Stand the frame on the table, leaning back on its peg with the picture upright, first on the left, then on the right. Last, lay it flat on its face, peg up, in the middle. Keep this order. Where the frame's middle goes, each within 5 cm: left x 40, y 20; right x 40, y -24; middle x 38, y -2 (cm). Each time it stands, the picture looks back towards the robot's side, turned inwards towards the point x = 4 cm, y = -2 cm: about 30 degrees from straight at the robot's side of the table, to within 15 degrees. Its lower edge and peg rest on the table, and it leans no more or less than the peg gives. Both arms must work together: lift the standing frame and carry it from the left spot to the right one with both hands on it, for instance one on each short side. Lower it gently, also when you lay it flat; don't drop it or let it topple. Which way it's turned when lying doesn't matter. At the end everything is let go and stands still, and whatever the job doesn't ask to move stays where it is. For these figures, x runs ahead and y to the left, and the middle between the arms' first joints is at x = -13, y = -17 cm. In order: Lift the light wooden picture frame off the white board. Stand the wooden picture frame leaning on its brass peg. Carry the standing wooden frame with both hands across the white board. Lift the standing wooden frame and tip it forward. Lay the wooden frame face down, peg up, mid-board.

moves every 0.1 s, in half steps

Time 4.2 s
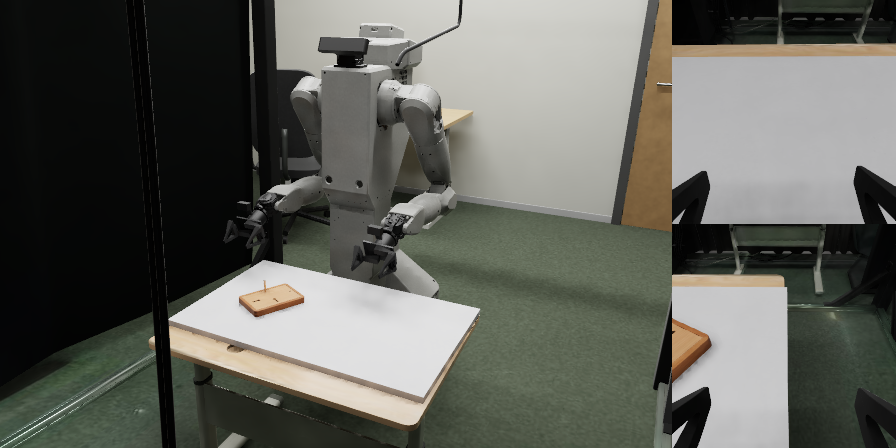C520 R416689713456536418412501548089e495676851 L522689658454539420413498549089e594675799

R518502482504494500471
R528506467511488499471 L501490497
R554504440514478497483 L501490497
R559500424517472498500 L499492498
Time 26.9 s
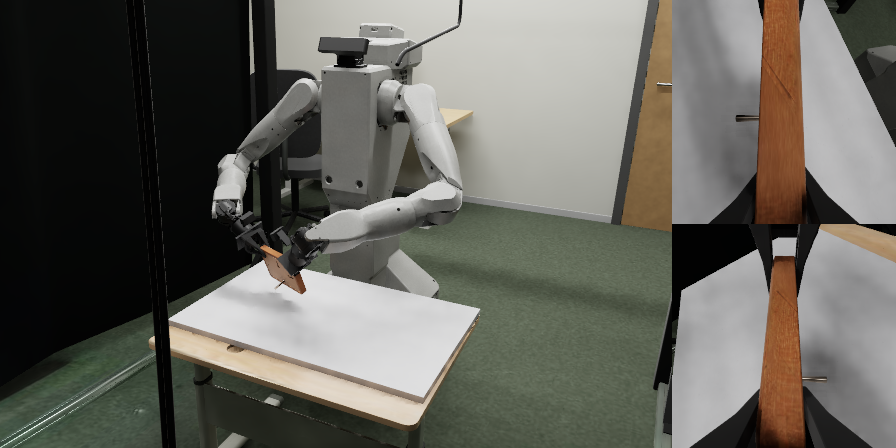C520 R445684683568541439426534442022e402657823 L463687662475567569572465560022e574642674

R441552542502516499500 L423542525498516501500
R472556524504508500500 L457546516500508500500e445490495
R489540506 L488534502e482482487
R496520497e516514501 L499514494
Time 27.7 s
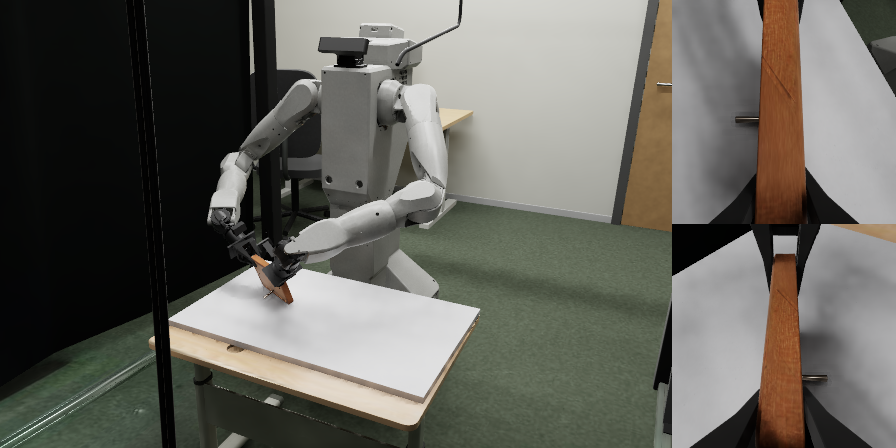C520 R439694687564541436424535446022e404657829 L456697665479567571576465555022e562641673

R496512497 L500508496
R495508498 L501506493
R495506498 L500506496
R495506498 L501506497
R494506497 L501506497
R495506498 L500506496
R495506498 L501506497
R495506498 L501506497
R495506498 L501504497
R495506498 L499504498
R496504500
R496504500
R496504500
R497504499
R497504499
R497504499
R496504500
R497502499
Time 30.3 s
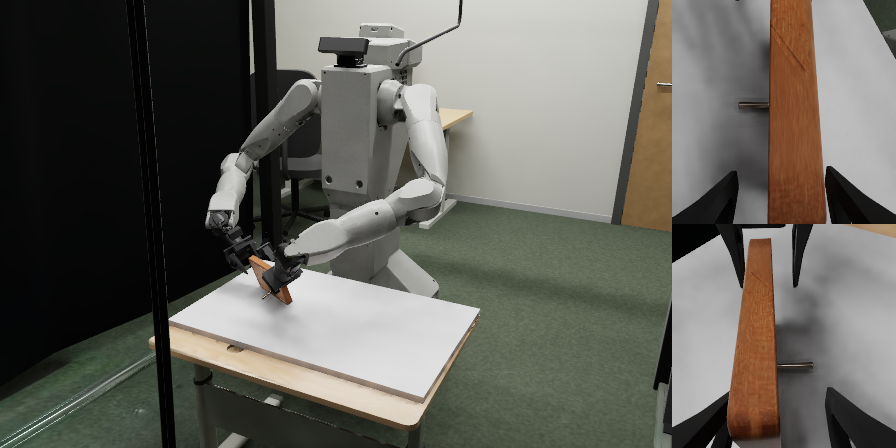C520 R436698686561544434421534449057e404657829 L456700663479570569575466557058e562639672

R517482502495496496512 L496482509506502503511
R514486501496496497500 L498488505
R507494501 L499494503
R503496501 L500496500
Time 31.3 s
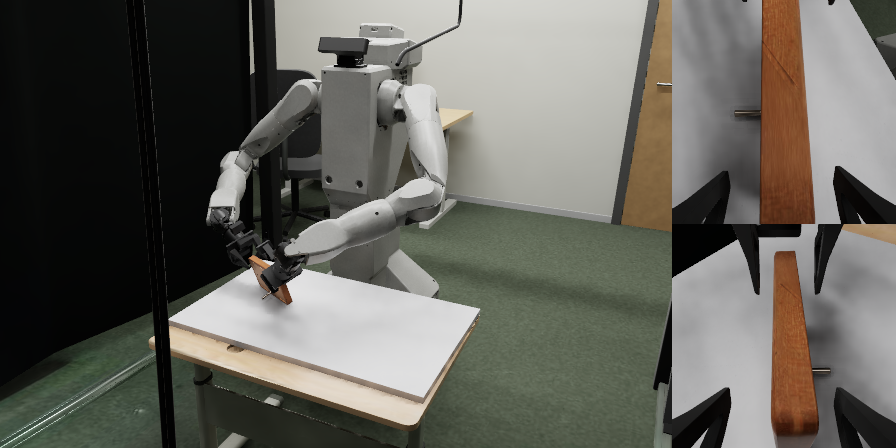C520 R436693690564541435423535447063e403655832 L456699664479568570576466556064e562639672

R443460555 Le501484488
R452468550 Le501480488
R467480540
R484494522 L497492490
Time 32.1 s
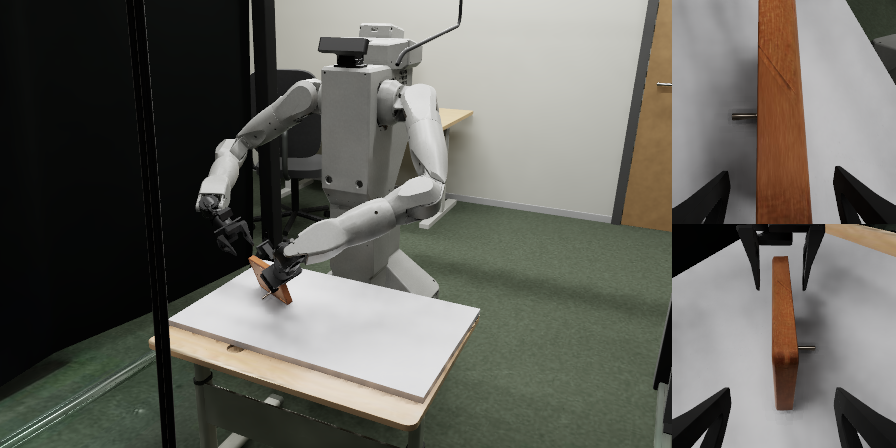C520 R426686698562542434422533447063e397646841 L456699665479567571576465555064e562637671

hold
hold
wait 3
L500500500500500500491
L500500500500500500491
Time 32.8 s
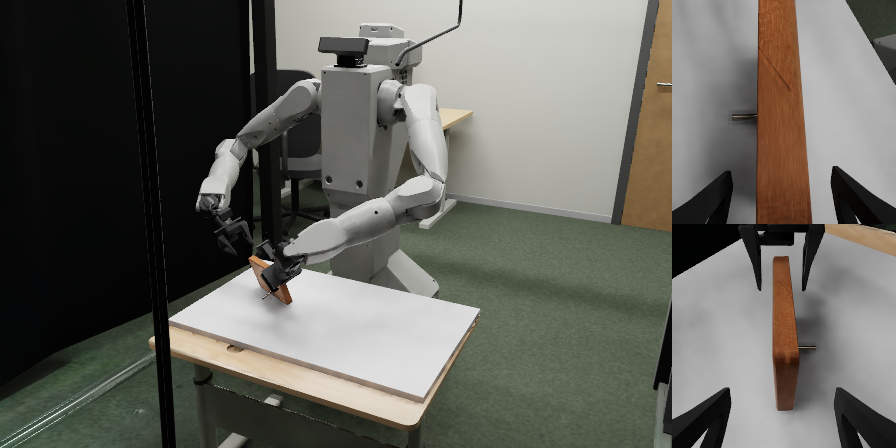C520 R427686698563542434422534447063e397646841 L455699665479567571576466555058e562637671

L500500500500500500482
L500500500500500500482
L500500500500500500482
L500500500500500500482
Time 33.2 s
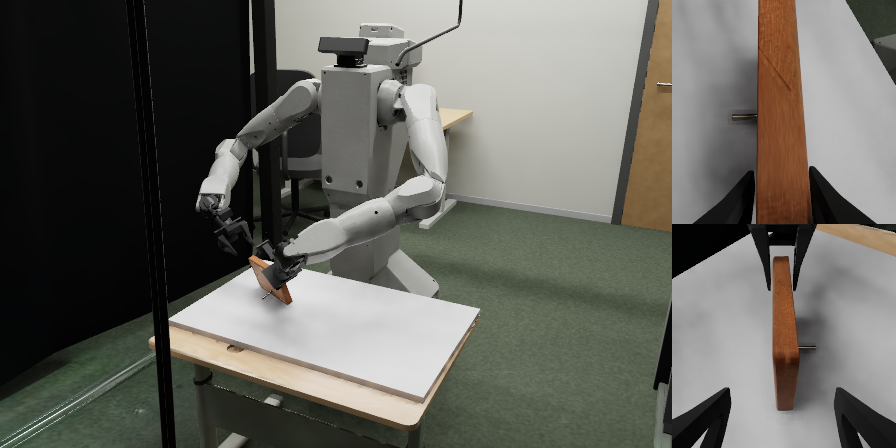C520 R427686698563542434422534447063e397646841 L455699665479567571576466555029e562637671

L500500500500500500482
L501500502500500500484
L501500502500500500485
L500500500500500500491
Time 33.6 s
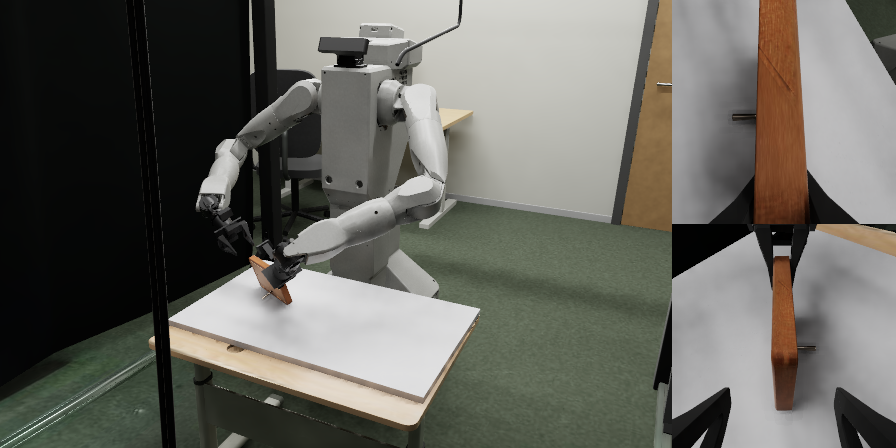C520 R427686698563542434422534447063e397646841 L455699665479567571576466555022e562637671

L500500500500500500491
L500500500500500500491
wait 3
L502474499
L505446497498500501490
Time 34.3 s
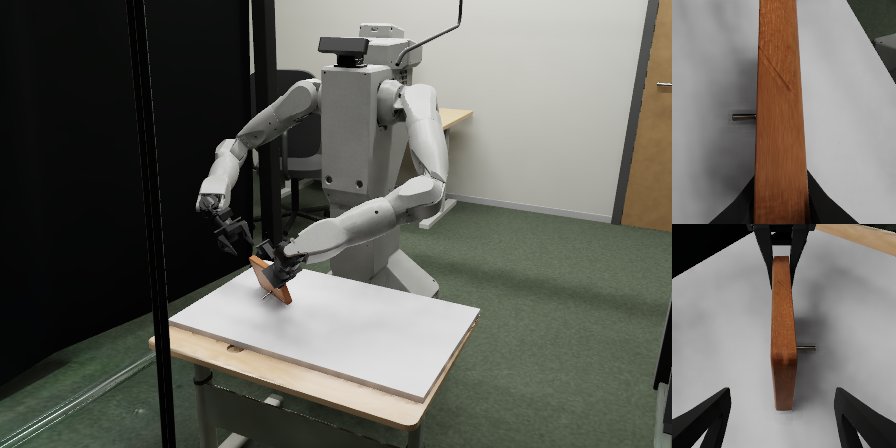C520 R427686698563542434422534447063e397646841 L456698665479568570576466555022e565637671

L527432490483500516490
L545426478472500533490
L569450473464500539490e639474493
L583480472466500538490e646482507
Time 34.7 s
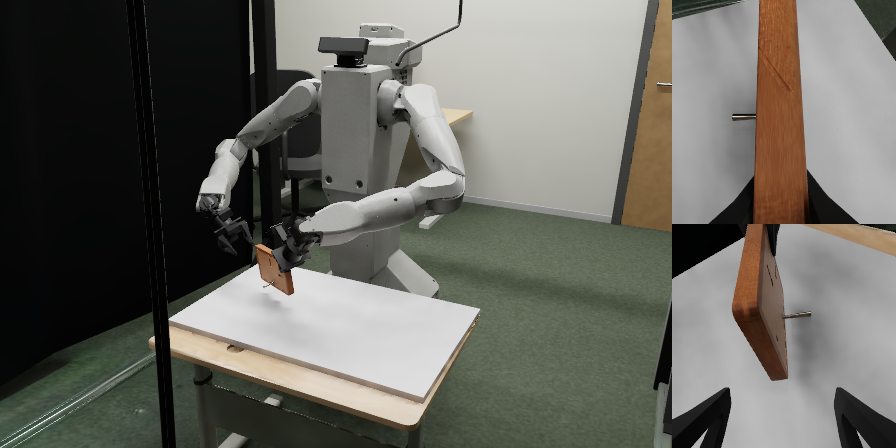C520 R427686698563542434422534447063e397646841 L462687661467574558580490559022e580632669

L563496487476500526490e605490510
L563502491475502529490e603496520
L564500484470502534490
R518490482499492498500 L567498485468500537490
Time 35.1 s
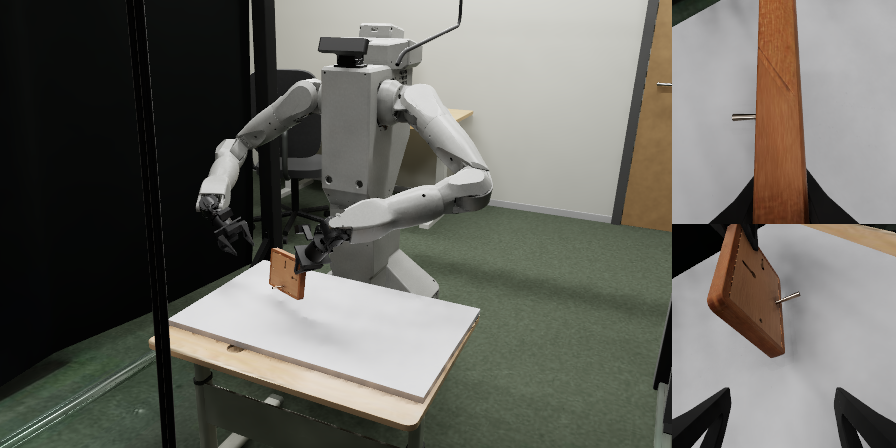C520 R427687698564542435423534447063e397647839 L473688659450576543579520557022e601631672

R534482466497484499500 L577506482467500536490
R546470442494476501500 L577508480465500537490
R535468446492482502500 L549502490482500521490
R534468437492480502500 L547504495483500523490
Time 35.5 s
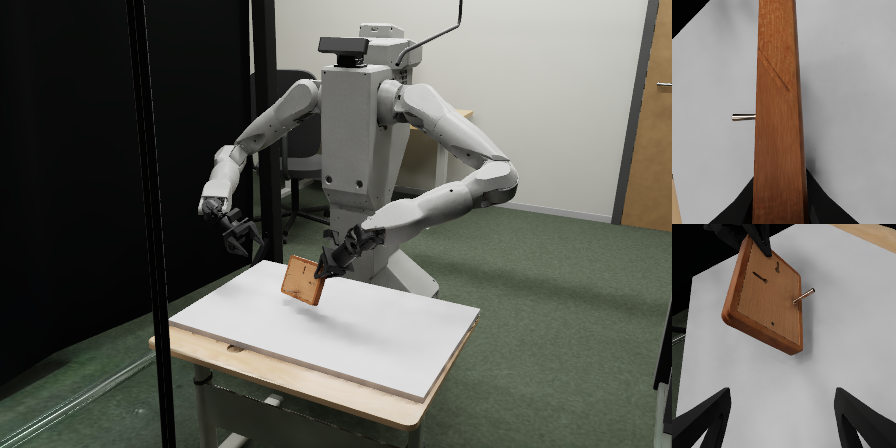C520 R437683691573540444432533435063e398651829 L487691654436572527573545551022e620628679

R533476451496482500500 L519496497487500518490
R541482440496478500500 L529492496482500525490
R536482449494482501500 L529502494487502514490
R543482436492478502500 L541500488481500524490
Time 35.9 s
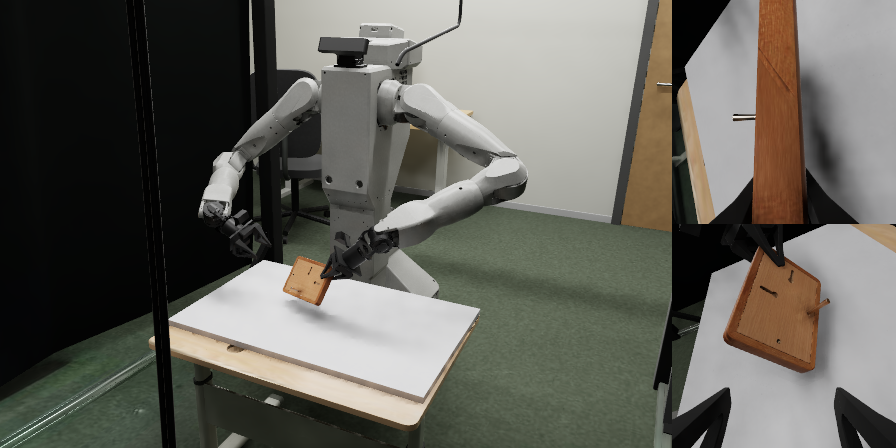C520 R445681682580539454442532425063e399654815 L492691653427565519566561544022e628626684

R535484450494482501500 L529504494486500516490
R542488435494478501500e522518405 L534498491480500526490e543496534
R536490449494482501500 L526500498488502515490
R551494434493478499500 L537498489480500526490
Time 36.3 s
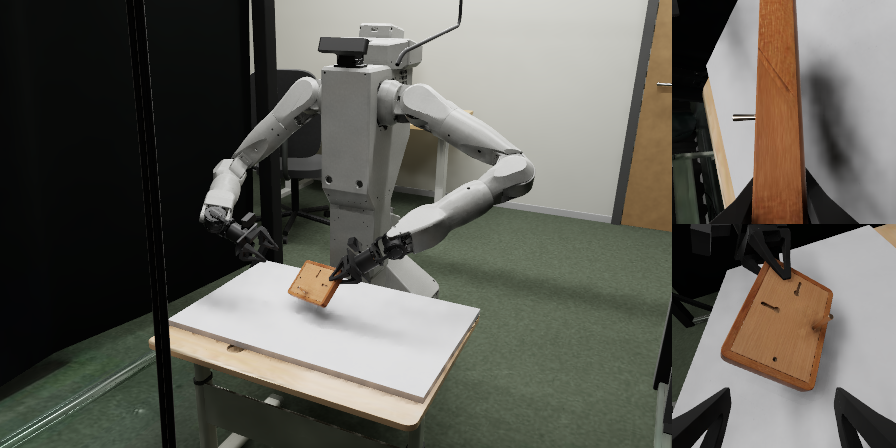C520 R453680673586537465453529417063e402657799 L497692651419557512557574535022e634625688

R540492452495482498500 L529504496486500516490
R541502436495480503500 L539504488483498523490
R533494451494484501500 L525504496488500515490
R537504437495480503500 L533500489483500523490
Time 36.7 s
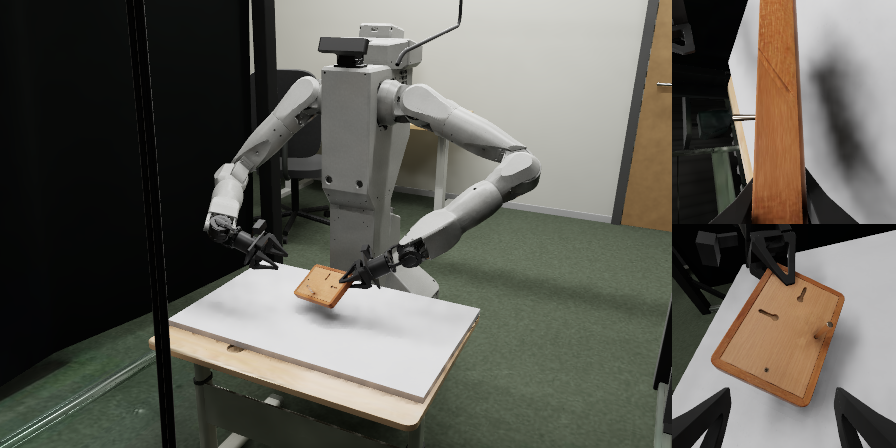C520 R461682664590537477466527410063e407657784 L504694649412547506547585525022e640623693

R537496454493482499500 L521500493488500515490
R543508439494480501500 L520498492490498515490
R538498455495482498500 L512500493495500507490
R545510436495478503500 L511496492491500514490
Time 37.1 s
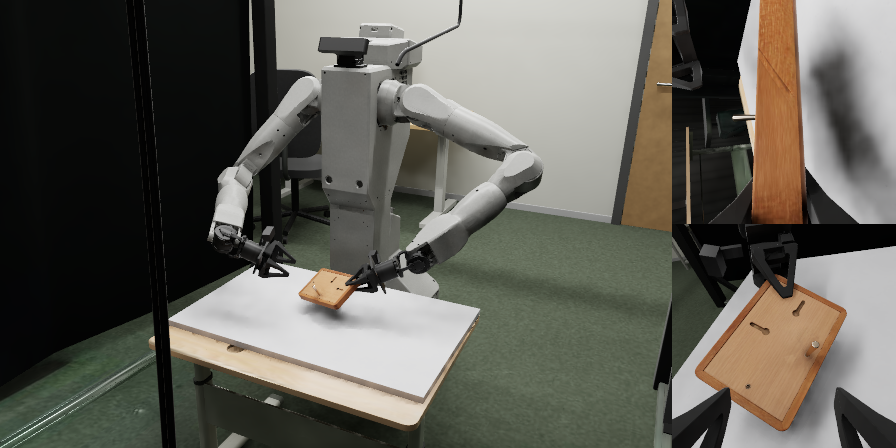C520 R469684655593535489479525405063e413656769 L508696649409541503541589519022e642623695

R551506442494476501500 L505492493494500510490
R544508438494480501500e554478406 L503494496498500505490
R533494460496490500500 L499492498
R512494485 L495488498
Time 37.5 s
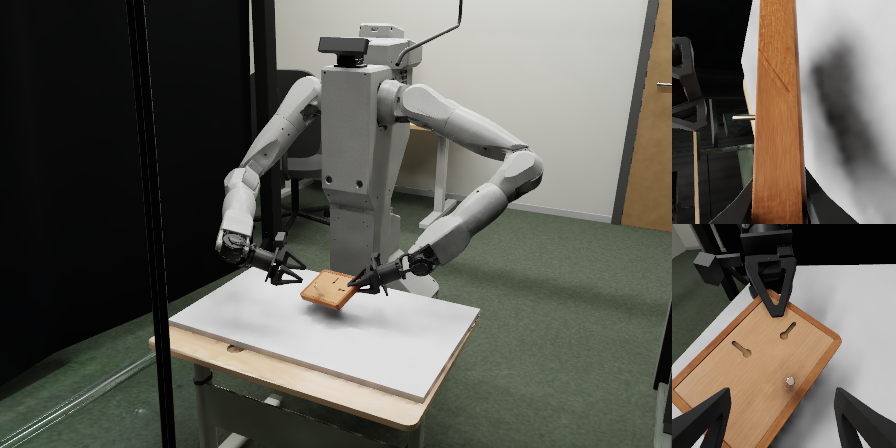C520 R478684647594535498490521403063e421653755 L510696648408540503540590517022e642623695

R495500498 L494488497
R488508502 L494486497
R491506500 L495488498
R496504502 L496492497
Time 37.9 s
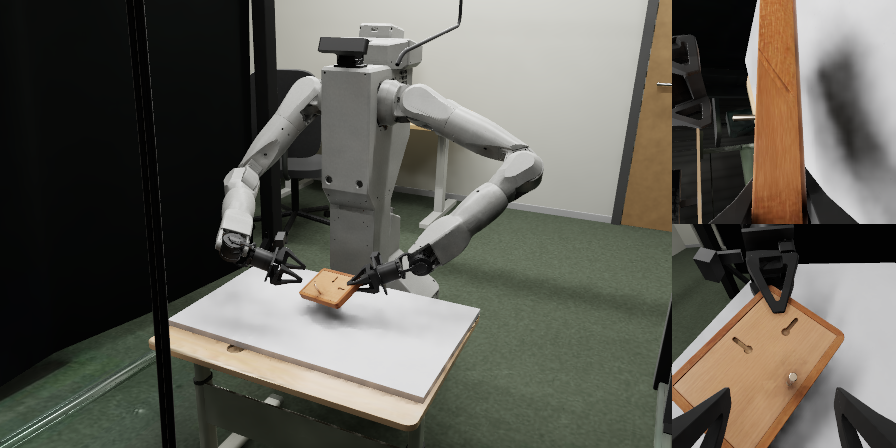C520 R477684647593536498490521403063e421653755 L509695648408539502539591517022e642623695

R500500500 L498496501
hold
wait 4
R511516499502500499492
R524534499503502501492
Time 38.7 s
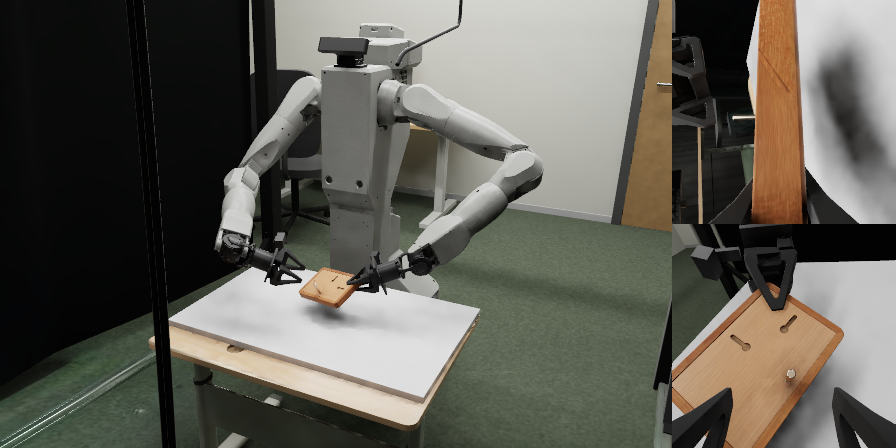C520 R476686647593536498489522403058e421653755 L509695648408538502538591517022e642623695

R546546498503502501485
R570550499503500501490
R568534500502498499494
R555518498
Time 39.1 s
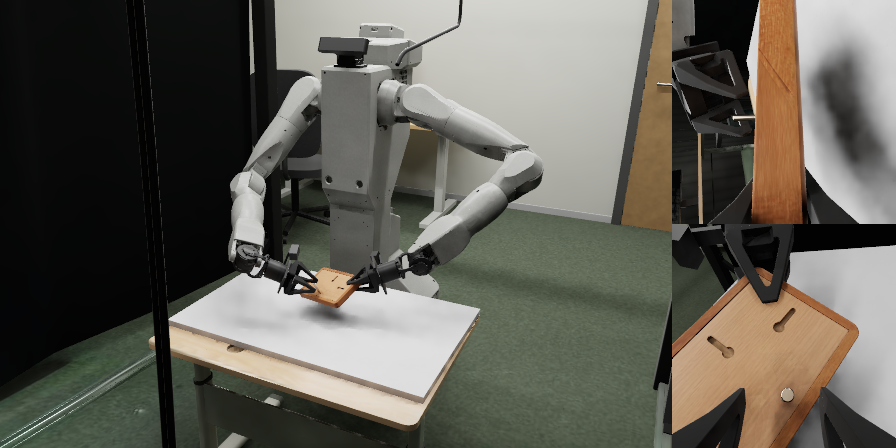C520 R487694647593537499489524404045e426656754 L509695648408538502538591517022e642623695

R528506497499500498492
R508502498500502500492
R496500497500502500485
R497500499500500500485
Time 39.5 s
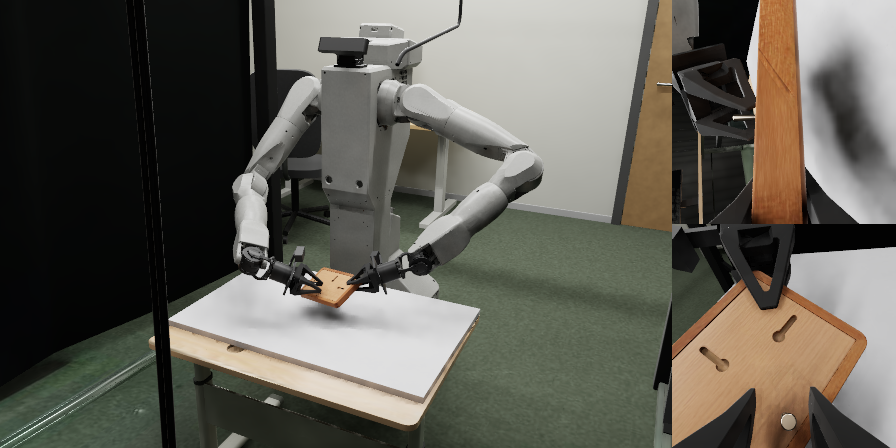C520 R490695647593537498489524404028e428657754 L509695648408538502538591517022e642623695

R499500498500500500485
R502498499500500500486
R502500499500500500488
R502498499500500500491
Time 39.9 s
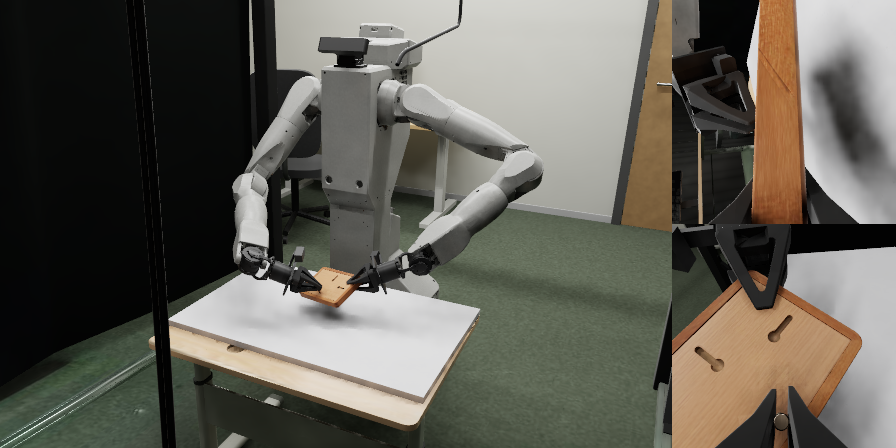C520 R490695646593537498488524404007e428657754 L509695648408538503538591517022e642623695

R500498500499500498494
R500500500500500500495
R500500500500500500495
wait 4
L499502498500500500533
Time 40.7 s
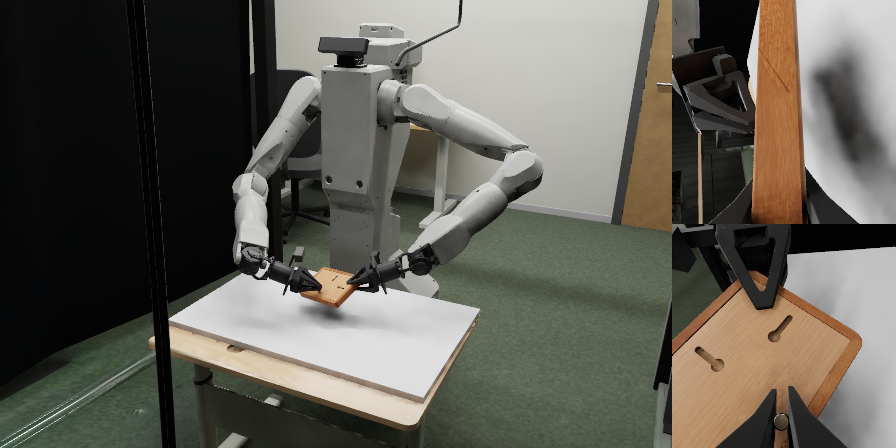C520 R490695646593537498488524404007e428657754 L509695648408538503538591517022e642623695

L500502500500500500533
L500504500499500498524
L503510505501500497505
R502494499 L503508505
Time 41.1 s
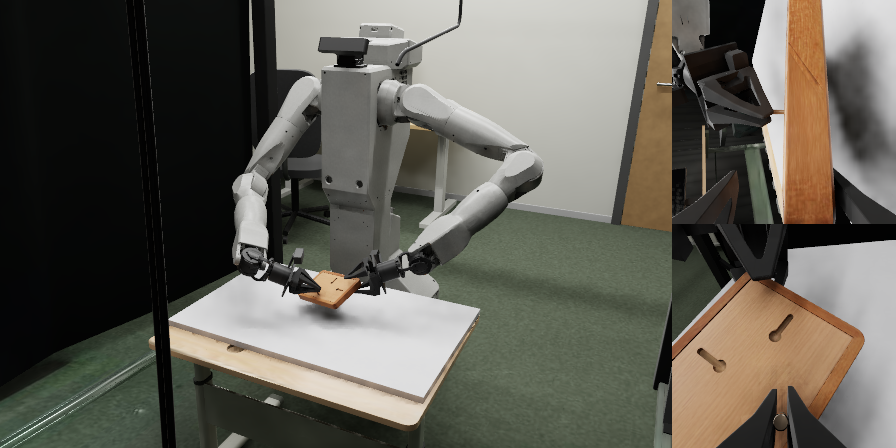C520 R489697647593538497487525404007e428657754 L508693647407537502536592517054e642623695

R502494499 L502506504
R502496499
L521494500499500498511
L540488499499500498511
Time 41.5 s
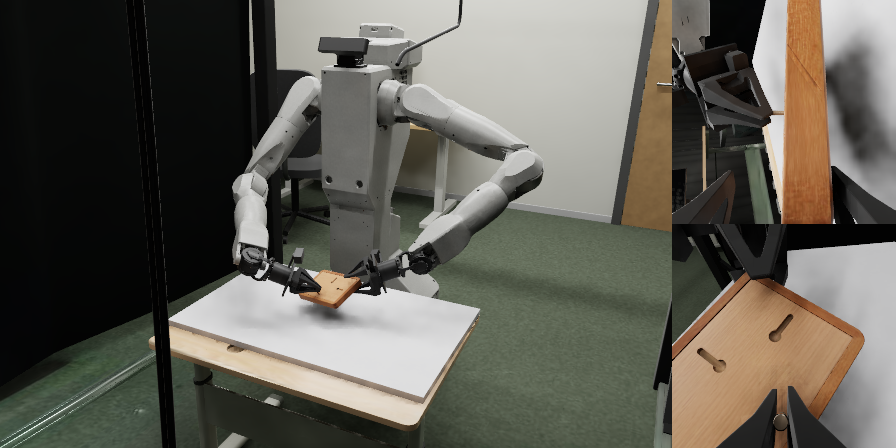C520 R489696647593538497487525404007e428657754 L509692648407537502537592517061e644621695

L571470497499500498507
L589456494
R502504499496498509494 L592446494
R504512500491498518494 L583438495
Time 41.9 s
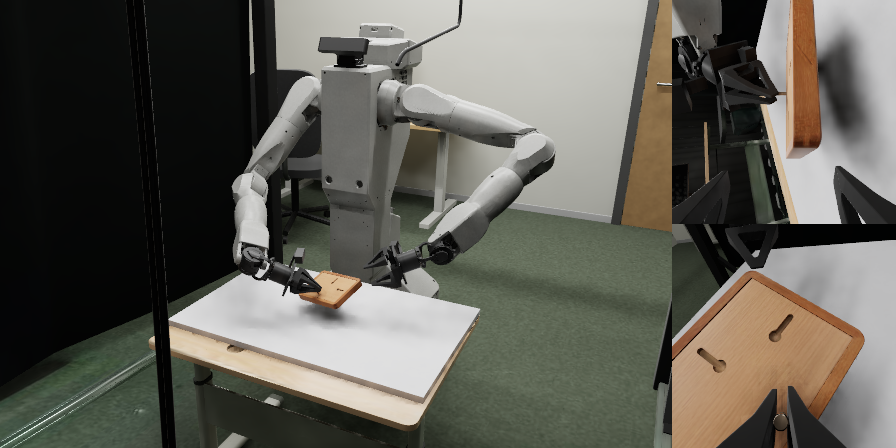C520 R489697647592539497487523404007e428657754 L523686647407538502538591517064e651610699

R507520501485496531494 L559444496
R509524500481494537494 L544458497
R512532501481494537494 L524480499
R509536500482496534494 L505492502
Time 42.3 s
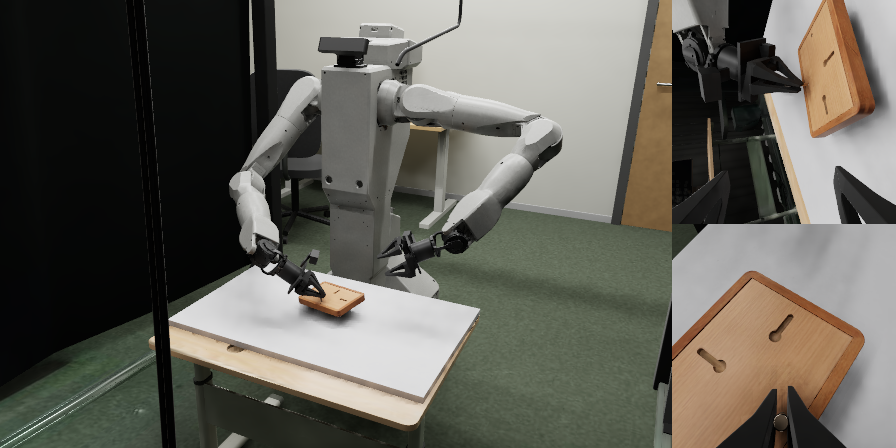C520 R492702647581559495487509401007e425655754 L533677646408539501538591516064e657600702

R504538500489498522495
R501536502496498509494 L498496501
R497528499 L496496502
R498524501 L498498501
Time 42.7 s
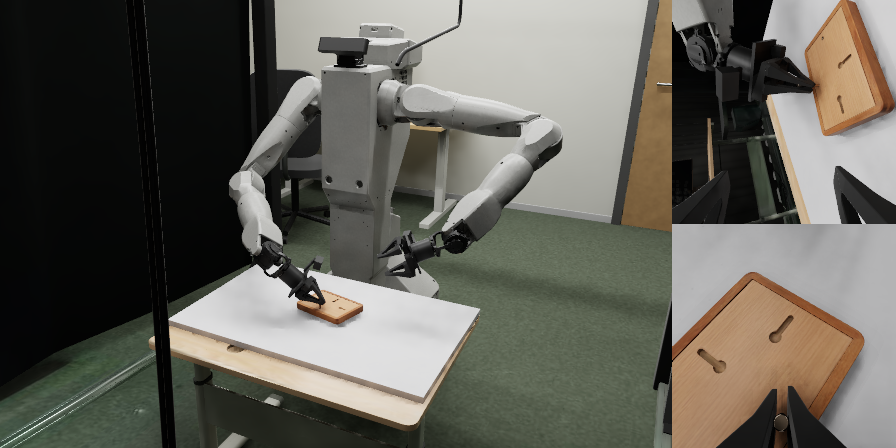C520 R491708647575566492487503401007e425655755 L533677647408539501538591516064e657600702

R501524502 L499498498
R504524503
R500524500
R499526498
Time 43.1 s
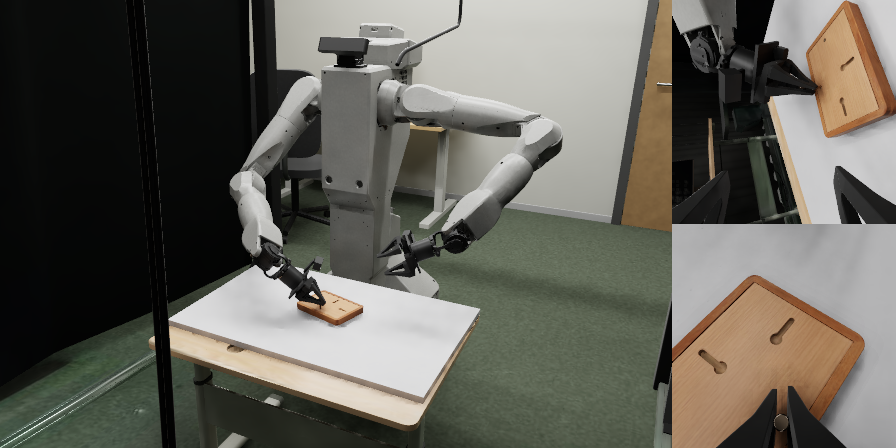C520 R492708646576565492488503401007e425655754 L532677647408538502538591516064e657600702

R499524498
R498522501
R498520501
R496520502
R496520502
R496520502
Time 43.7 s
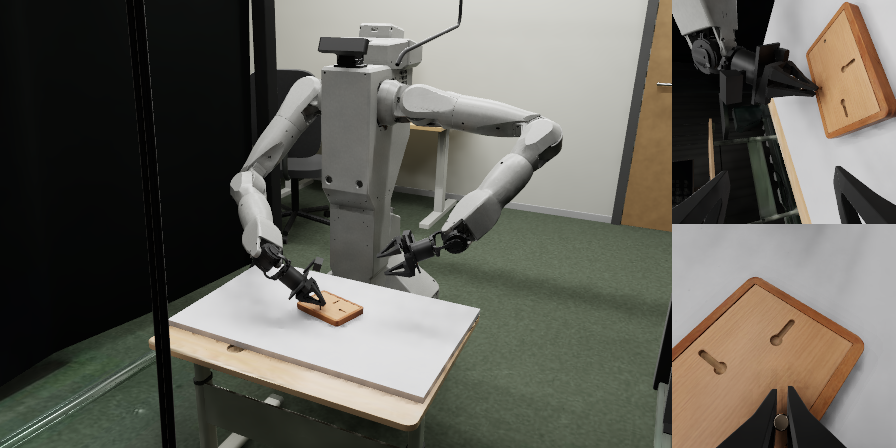C520 R492708646576564492488503401007e426655754 L532677647408538502538591516064e657600702

R498518501
R498516501
R496518502
R496518502
R498518501
R496516502
R496518502
R498506501500502504524
R500494500500500504524
R502492504501500502520
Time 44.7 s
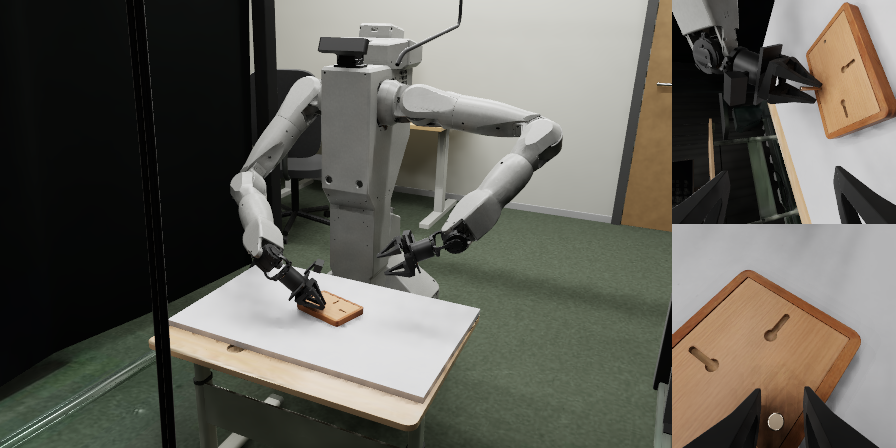C520 R492710645575566490487501401027e426656754 L532677647408538502538591516064e657600702

R502490504
R489476506502498499540
R480458506503498501540
R463430508503498501528
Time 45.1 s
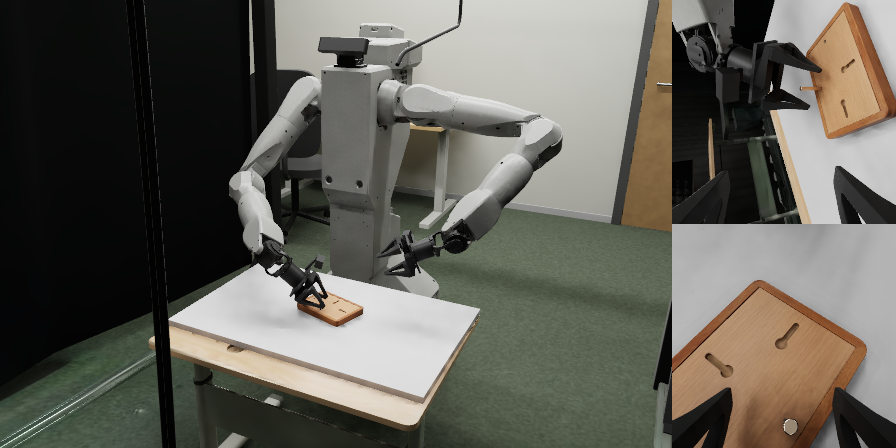C520 R492706647575566492488502401065e424655755 L532677647408538502538591516064e657600702

R450408504500500500508
R445398502
R446404504
R459428508
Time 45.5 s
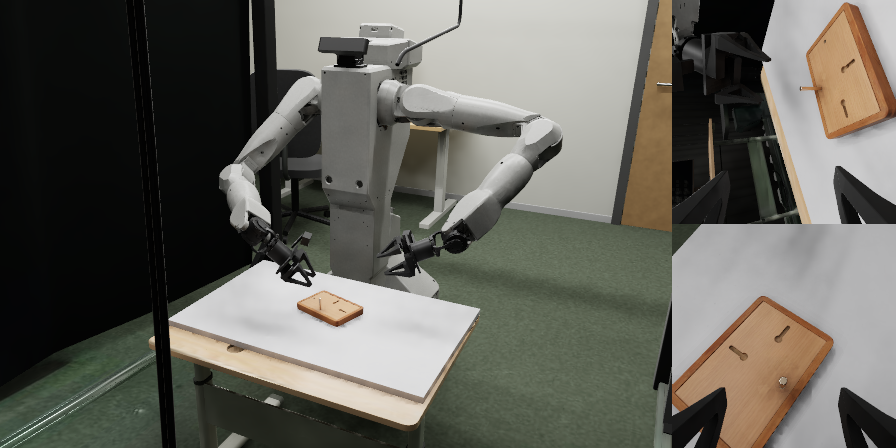C520 R482687647575565490487501401069e415650756 L532677647408538502538591516064e657600702

R470446507
R486472507
R495490507
R501498506
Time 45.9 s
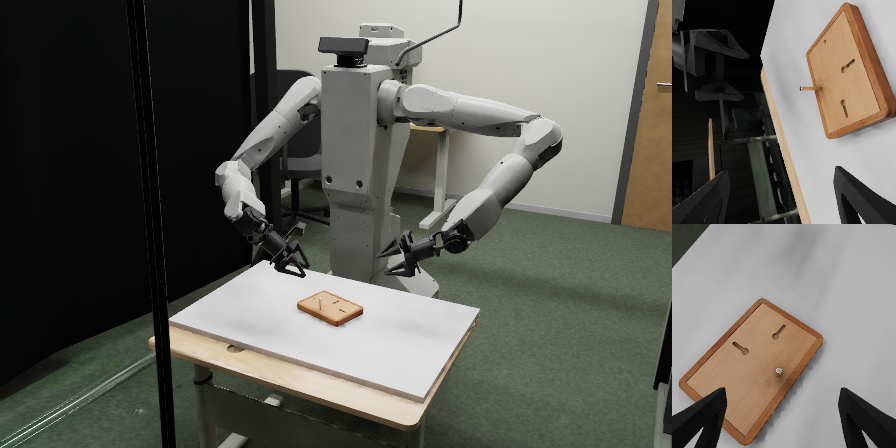C520 R479682646575566490486500401069e412647757 L532677647408538502538591516064e657600702

R501498506
R501498506
R501498506
R502498504
hold
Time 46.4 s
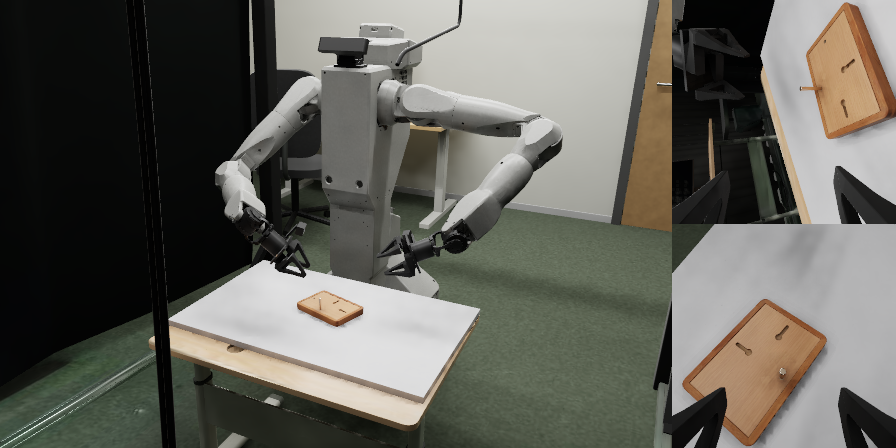C520 R479682647575566491487501401069e412647757 L532677647408538502538591516064e657600702

hold
hold
hold
hold
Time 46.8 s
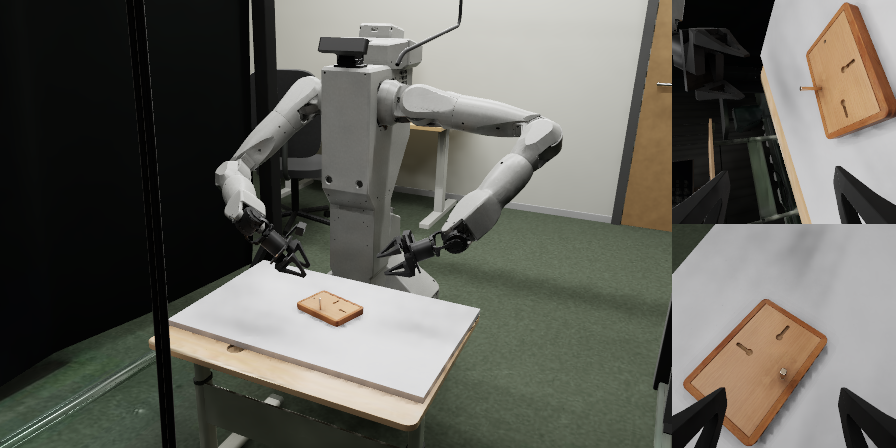C520 R479682647575566491487501401069e412647757 L532677647408538502538591516064e657600702

hold
hold
hold
hold
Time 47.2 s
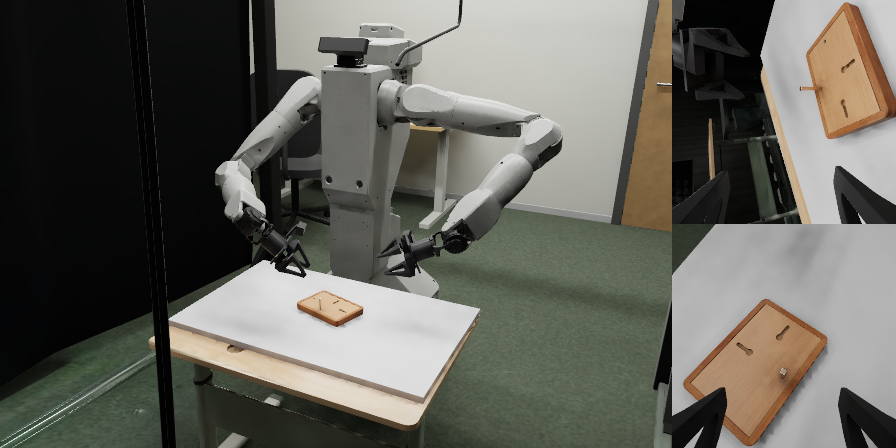C520 R479682647575566491487501401069e412647757 L532677647408538502538591516064e657600702

hold
hold
hold
hold
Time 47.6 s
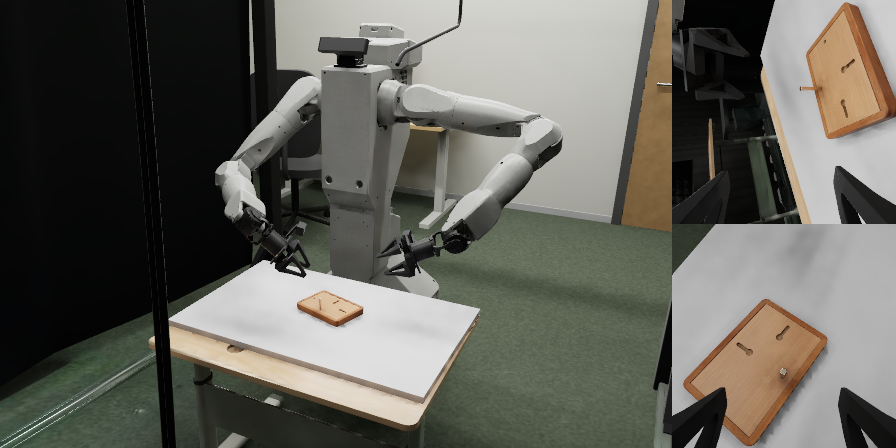C520 R479682647575566491487501401069e412647757 L532677647408538502538591516064e657600702

done
